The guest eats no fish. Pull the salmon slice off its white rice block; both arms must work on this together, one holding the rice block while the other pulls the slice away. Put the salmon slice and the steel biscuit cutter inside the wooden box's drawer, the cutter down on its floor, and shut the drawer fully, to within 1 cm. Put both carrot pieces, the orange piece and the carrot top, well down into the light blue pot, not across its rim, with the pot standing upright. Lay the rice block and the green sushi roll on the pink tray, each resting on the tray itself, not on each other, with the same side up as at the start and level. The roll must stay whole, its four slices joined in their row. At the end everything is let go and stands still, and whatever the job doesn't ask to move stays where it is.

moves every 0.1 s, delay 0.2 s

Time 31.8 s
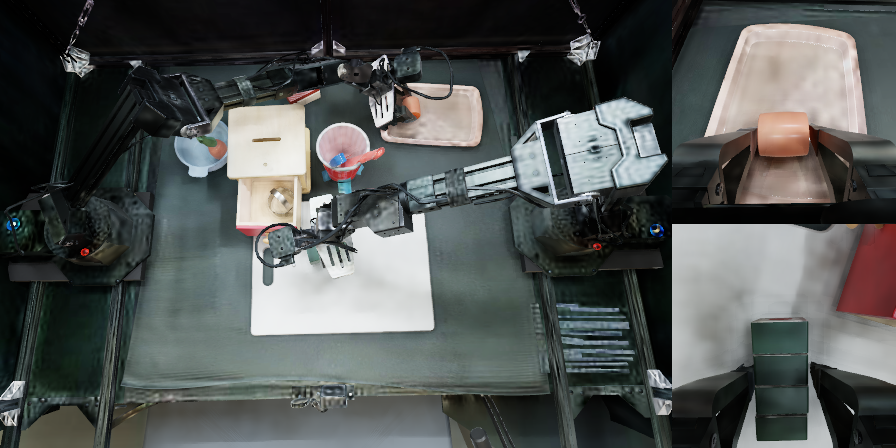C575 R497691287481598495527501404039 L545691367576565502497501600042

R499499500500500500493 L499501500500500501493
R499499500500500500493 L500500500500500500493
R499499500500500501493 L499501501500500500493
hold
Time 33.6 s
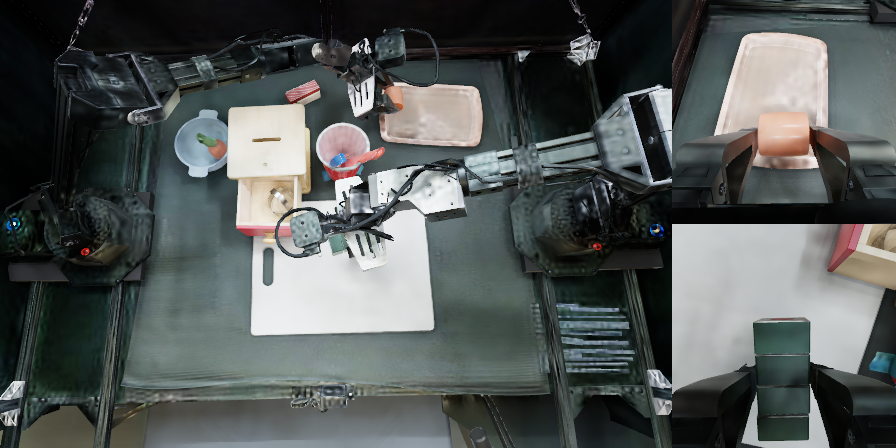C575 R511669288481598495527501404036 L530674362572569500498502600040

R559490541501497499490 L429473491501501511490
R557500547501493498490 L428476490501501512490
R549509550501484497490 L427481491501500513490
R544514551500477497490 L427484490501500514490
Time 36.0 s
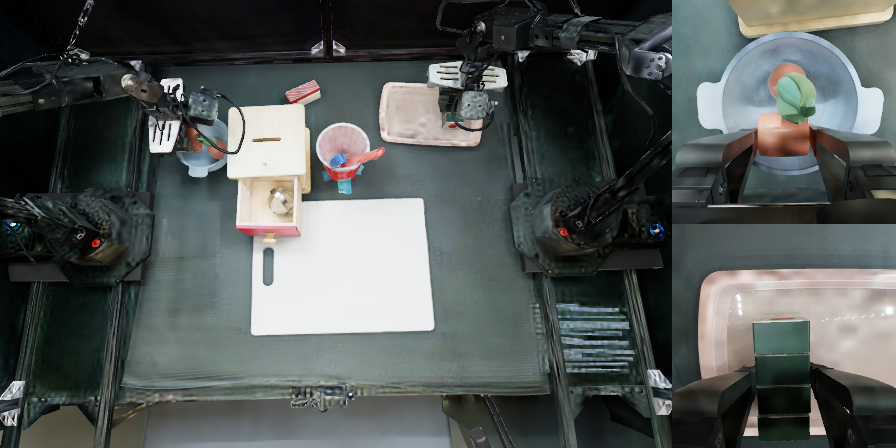C575 R565689364496599484600503493036 L427685345518598499505500600040

R504505495497500499490 L497508495498500502490
R504505495497500499490 L497508495498500502490
R503504496498500499516 L497508495498500502514
R502503497499500499516 L497507495498500502509
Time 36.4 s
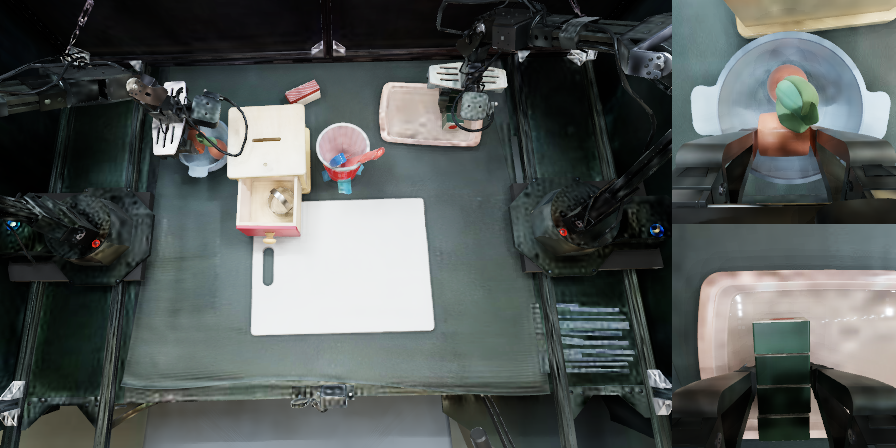C575 R566690364496598483600503493036 L428687345518598499505500600040

R501501499499500500511 L498505496498500502505
L498503498
L499502499
hold
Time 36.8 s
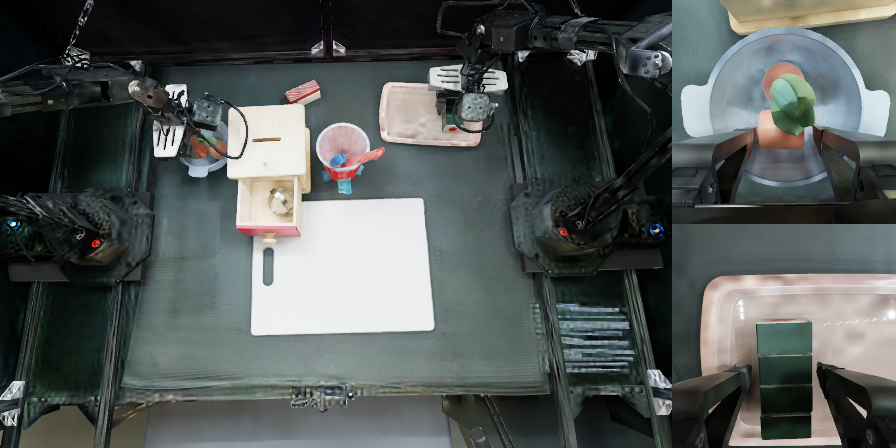C575 R566691363497598481600502493050 L427688344517599498506501600049

hold
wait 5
R499491500 L500489500
R499480500 L500479500
R499470501 L502469502
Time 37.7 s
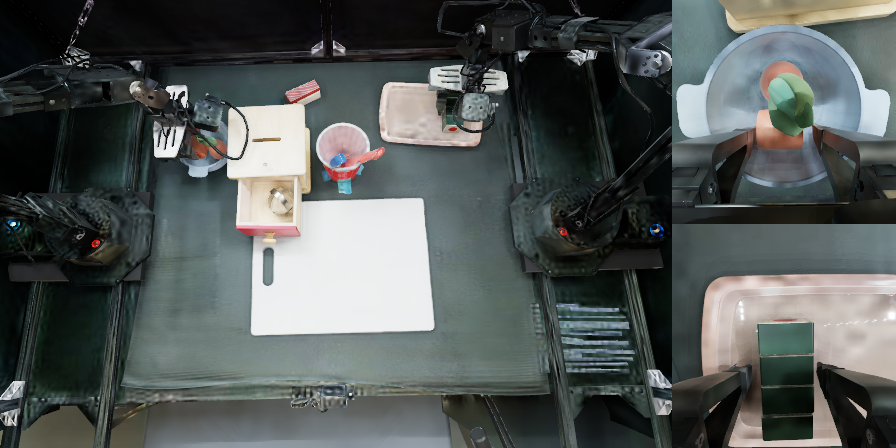C575 R567691363497598480600502493050 L427688344516599497506502600049

R498463503 L503464504
R498462501502499500500 L503464515
R498462499502498500500 L503465525
R495471485503493501500 L508473545501499498514
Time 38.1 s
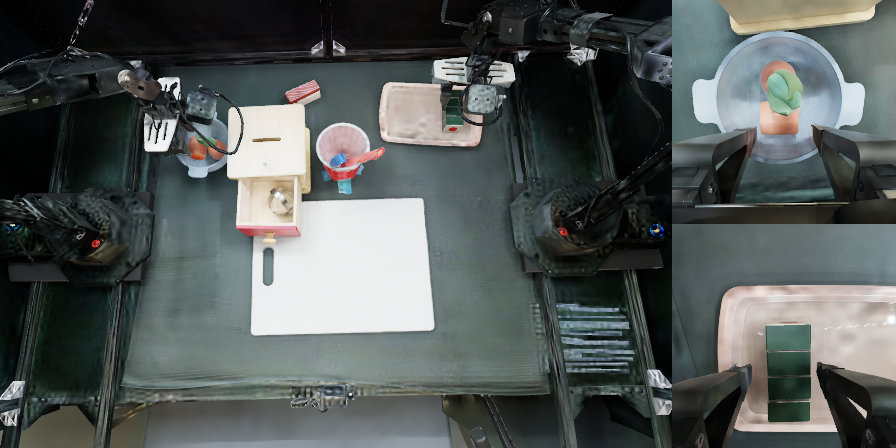C575 R567682362498598479600501494050 L426680343515599496506503600049

R493480470502489501500 L513480559501499499514
R491491450502482501500 L529490561501494501509
R492497438501477500500 L542497557501490502500
R492499434501474500500 L556503544500486504500
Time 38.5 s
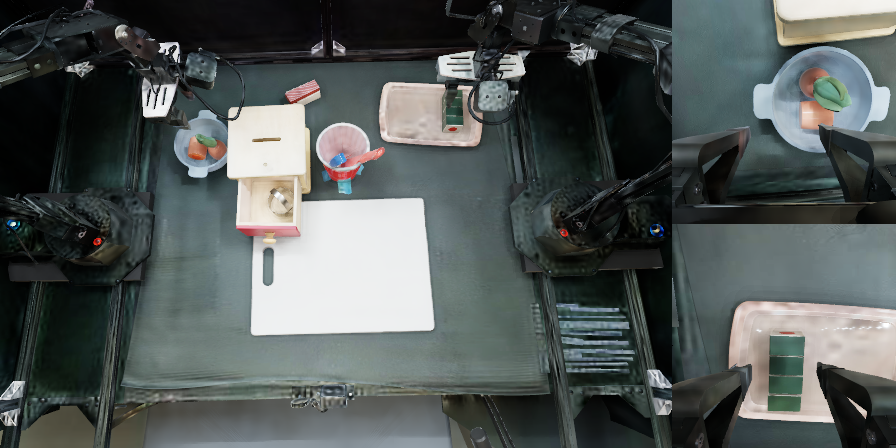C575 R566674355499598481600502502050 L429672357515599496504504600061

R493499433500474500500 L564506533500484505500
R494498442500479500500 L570508521500483505500
R495497450500484500500 L572508515501483505500
R498498464500490499500 L570508511502484505500
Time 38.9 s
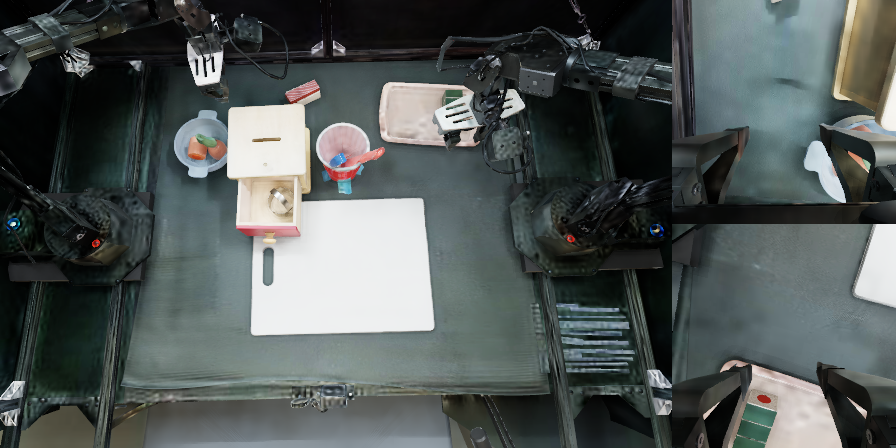C575 R564673333504598482595502531050 L447676372509600496483506598062

R499499473500494499500 L569507509502485505500
R500500485500497499500 L560505509502488503500
R500500492 L552502508502491501500
R501501496 L538496509503495499500
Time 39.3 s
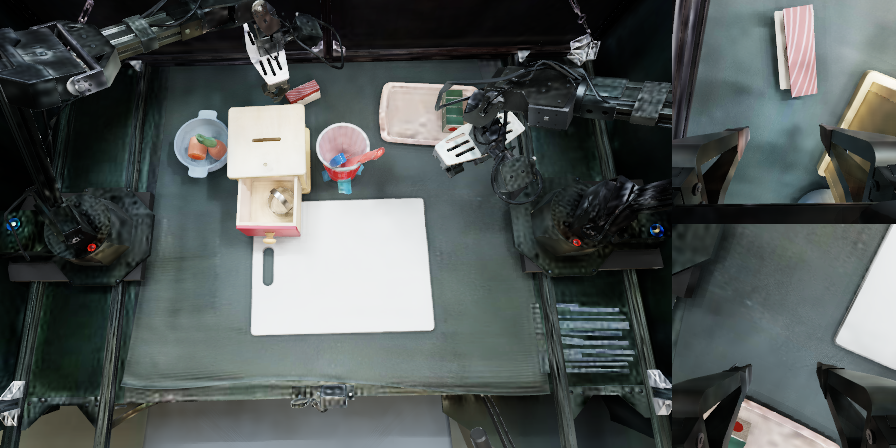C575 R563672321506598483590502543050 L470682375501600496462504592062

R501501498 L527493509503497499500
R501501498 L516490507503499498500
R501501498 L509488506502500498500
R501501498 L506487505502500497500
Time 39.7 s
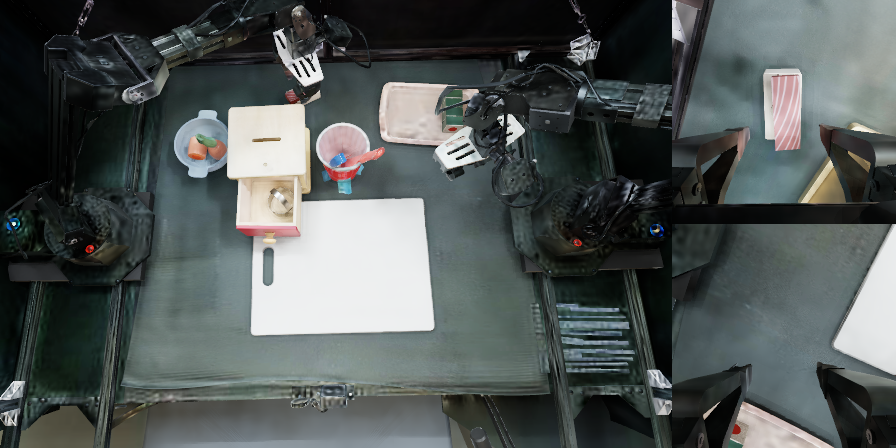C575 R563672320506598483590502543050 L481686377498600496455503589062

L505487504503500497500
L505486504503500497500
L505486503502500497500
L504487503502500497500
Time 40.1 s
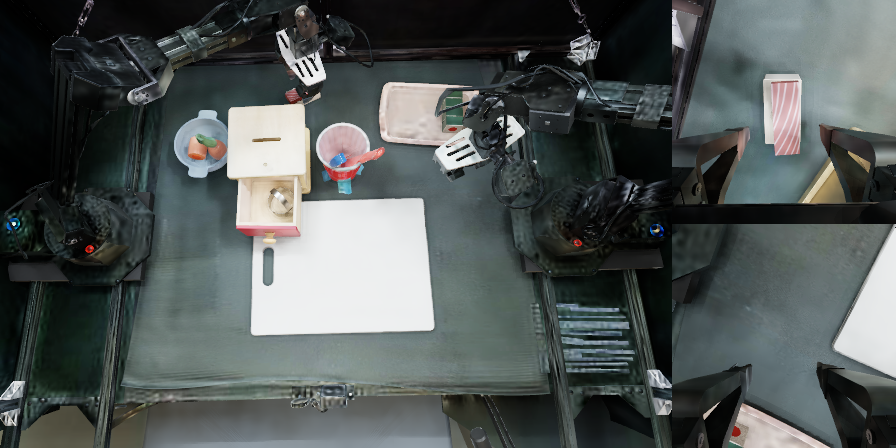C575 R563672320507598483590501544050 L482686377497600496455503589062

L504488503502500498500
L503490502
L502493501
L501496501
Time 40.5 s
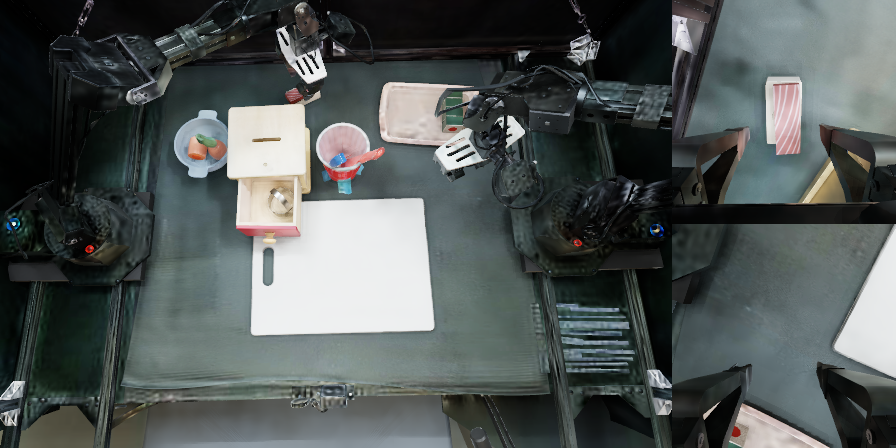C575 R563672320507598483590501544050 L483684378499600497455502589062

hold
hold
hold
hold
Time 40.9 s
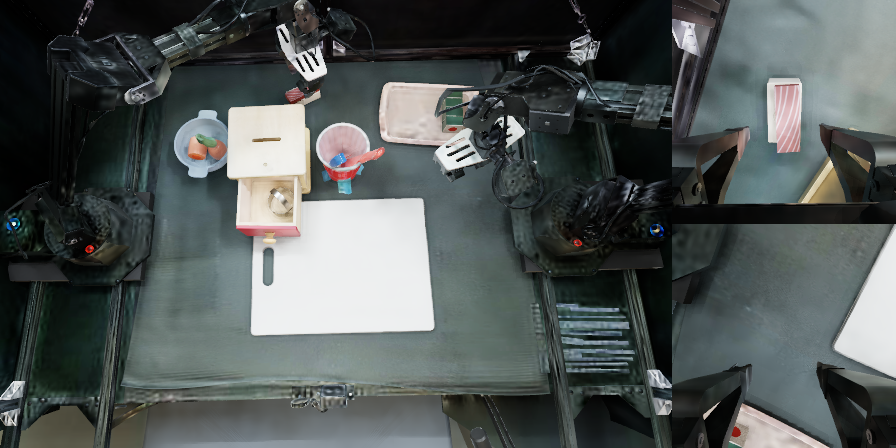C575 R563672320507598483590501544050 L483683378499600498455502589062

L500509499
L500517499
L499527499
L497534498
L496535497
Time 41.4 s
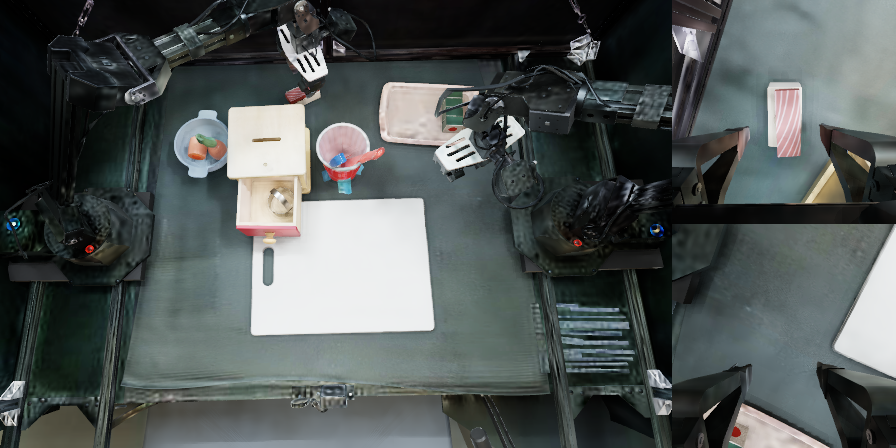C575 R563672320507598483590501543050 L484684379501600499455501589062

L495533496498500502500
L495525496498500502500
L495519496498500502500
L494516496498500503500
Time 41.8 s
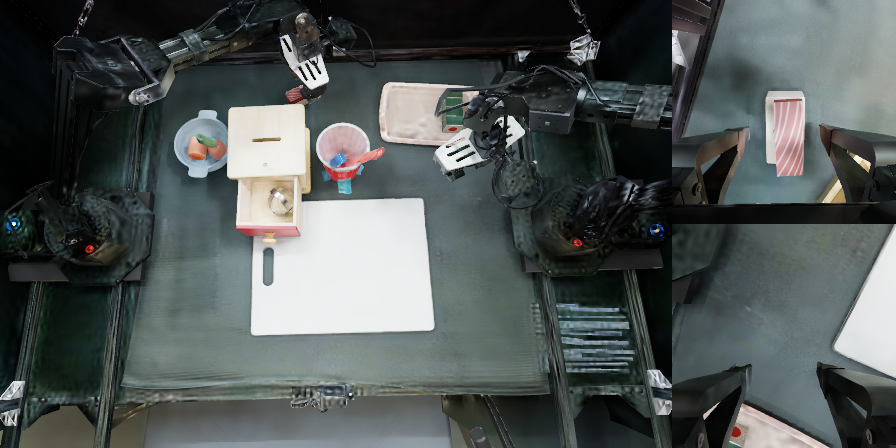C575 R563672320507598483590501543050 L484690379502600500455501589062

L494516496497500503500
L494515496497500503500
L494514496498500503500
L495511497498500502500
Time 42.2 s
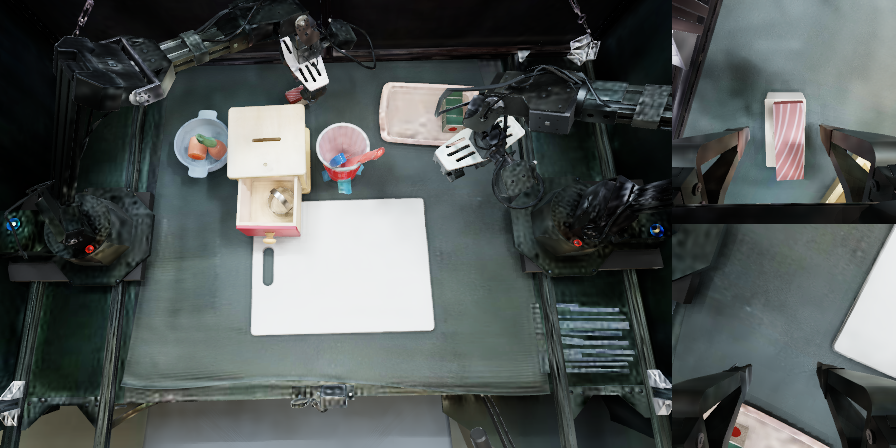C575 R563672320507598483590501543050 L484691379502600500455501589062

L497507498
L498504500499500501493
L499502501500500500493
L500500500500500500486
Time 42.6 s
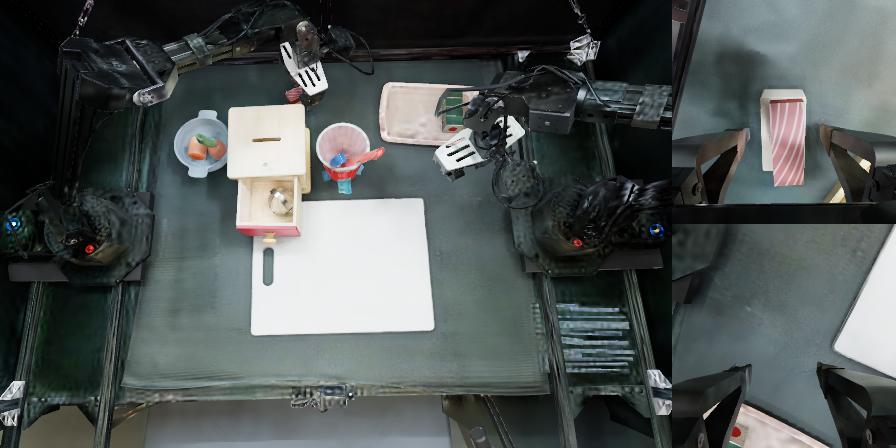C575 R563672320507598483590501543050 L483694378500600498455502589061

L501499500500500500486
L500499500500500500486
L500499501500500500486
L500499501500500500486
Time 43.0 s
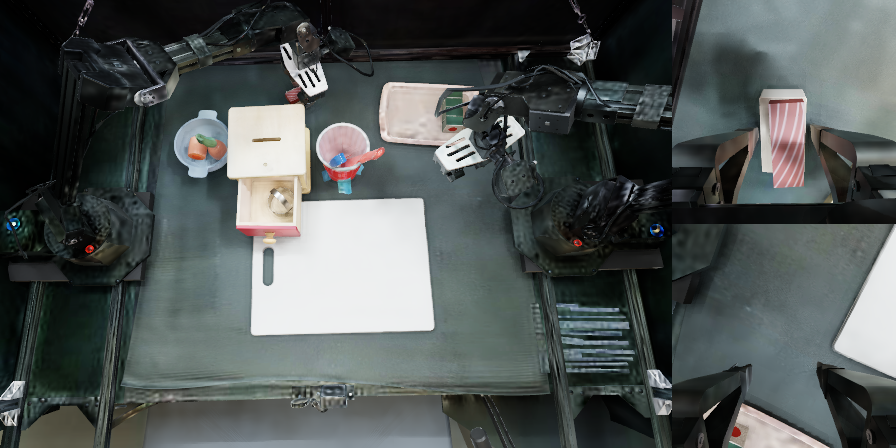C575 R563672320507598483590501543050 L483694378500600498455502589044

L501499500500500500486
L501499501500500500486
L501499501500500500493
L501499501501500499493
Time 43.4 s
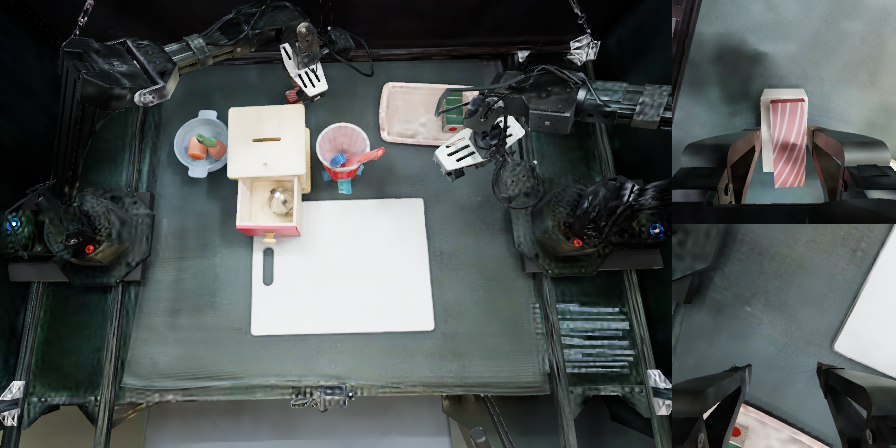C575 R563672320507598483590501543050 L483694377500600498455502589035

L501500501501500499493
hold
hold
hold
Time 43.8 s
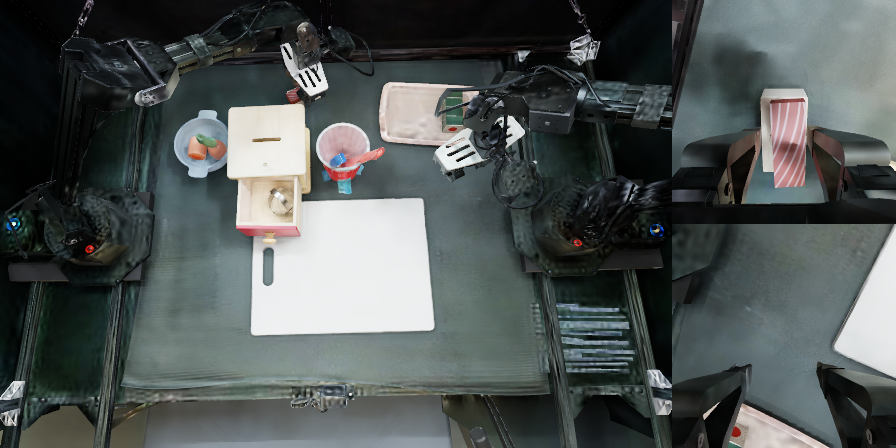C575 R563672320507598483590501543050 L483694378500600498455502589035

hold
hold
hold
hold
hold
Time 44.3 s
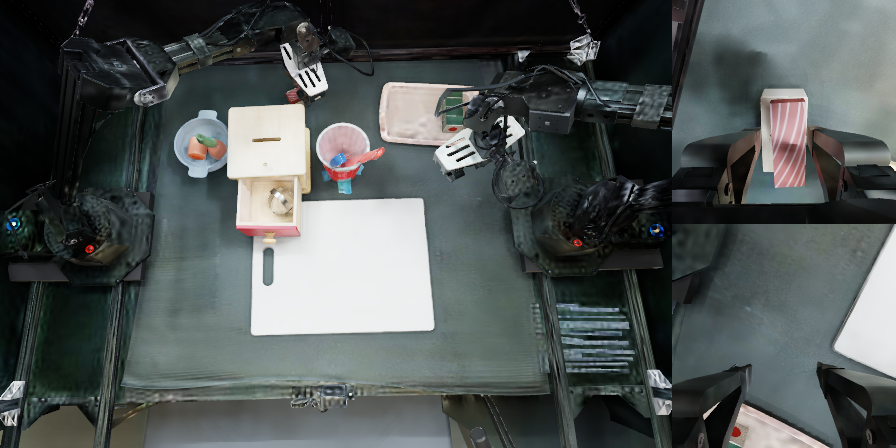C575 R563672320507598483590501543050 L483694378500600498455502589035

L500489499
L500478499
L499465500
L501453501
L500440496
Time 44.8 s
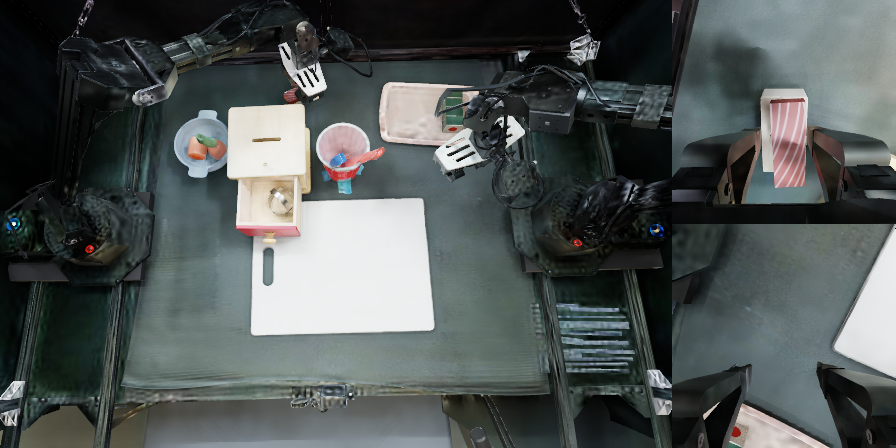C575 R563672320507598483590501543050 L482692377498600497455502589035

L498432490
L497429477
L496430465
L496438452
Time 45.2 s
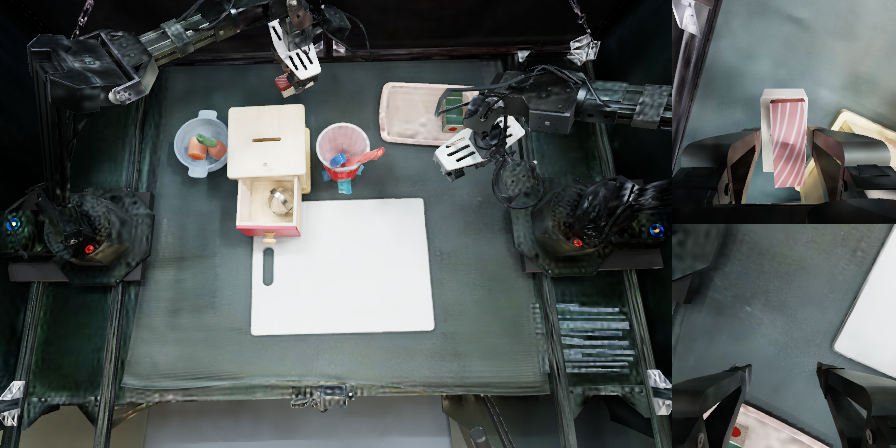C575 R563672320507598483590501543050 L480675374498600497455502589035

L495448443
L497460435499501500490
L498469431
L501480428499499500490
